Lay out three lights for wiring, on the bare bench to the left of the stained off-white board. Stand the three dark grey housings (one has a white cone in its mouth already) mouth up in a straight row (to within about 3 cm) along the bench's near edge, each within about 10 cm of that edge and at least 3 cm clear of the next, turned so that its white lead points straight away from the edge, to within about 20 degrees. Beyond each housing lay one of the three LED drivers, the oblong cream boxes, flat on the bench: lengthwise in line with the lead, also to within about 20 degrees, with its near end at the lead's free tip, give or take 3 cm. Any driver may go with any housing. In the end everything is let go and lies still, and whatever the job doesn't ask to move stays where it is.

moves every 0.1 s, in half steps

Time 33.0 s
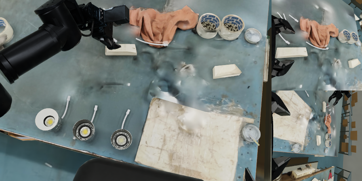C568 R591665265496557582600500505107e556640148 L492688382550584522498526403078e422622299

hold
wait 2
L507524500
L512546501
L517574497
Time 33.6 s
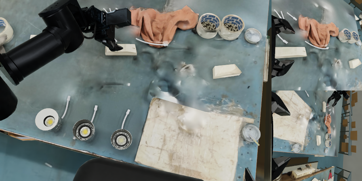C568 R591665265496557582600500505107e556640148 L494693382551583522498526404078e426624298

L518586495
L516576494
L511560495
L507540500
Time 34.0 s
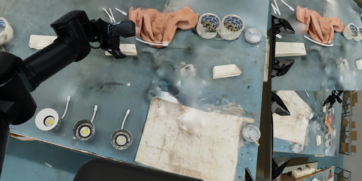C568 R591665265496557582600500505107e556640148 L497706382551584522498526403078e435628298

L504532498
L500516500500500500460
L498508499500500500460
L497502501502500501460
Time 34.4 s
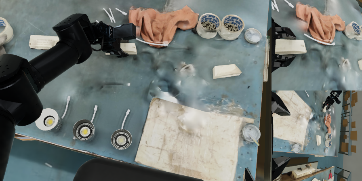C568 R591665265496557582600500505107e556640148 L498709382551583521498526403047e438629298

L500502500501500503460
L497502501499500502460
L497502501500498500460
L496502499500498500460
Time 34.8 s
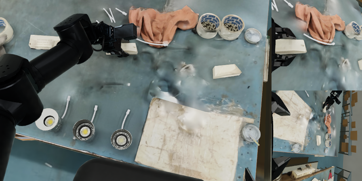C568 R591665265496557582600500505107e556640148 L498709382550584522498526403046e437629298

L496478499
L494454501
L497434505
L499430504
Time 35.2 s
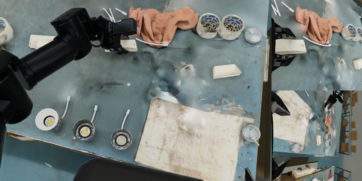C568 R591665265496557582600500505107e556640148 L498700381550584521499525403047e432627298

L499456504
L499484504
L496500502
L496500499
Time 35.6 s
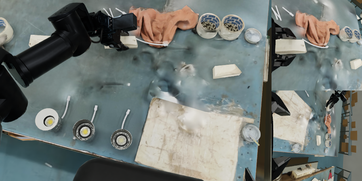C568 R591665265496557582600500505107e556640148 L498697382550584522499526403047e430625299

hold
hold
L496502502
L496502502
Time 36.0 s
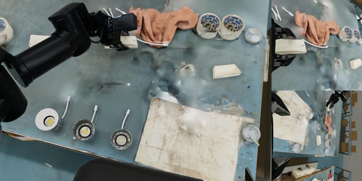C568 R591665265496557582600500505107e556640148 L498696382550584522499526403047e429625299

hold
hold
hold
L484500492502488501490
L467500480500476500490
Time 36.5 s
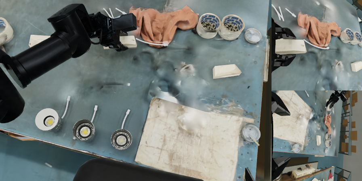C568 R591665265496557582600500505107e556640148 L496696381549584525505526404047e426626297

L442504461500458500490
L424504451500442500490
L419504441498438499490
L419504441498438499490
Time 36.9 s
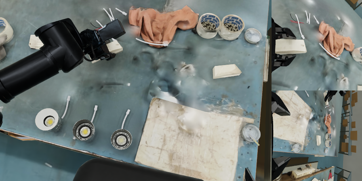C568 R591665265496557582600500505107e556640148 L480697372533584543544527414047e413632289

L417506441498436499490
L415506440498436499490
L418510440498434496490
L421516439499434494490
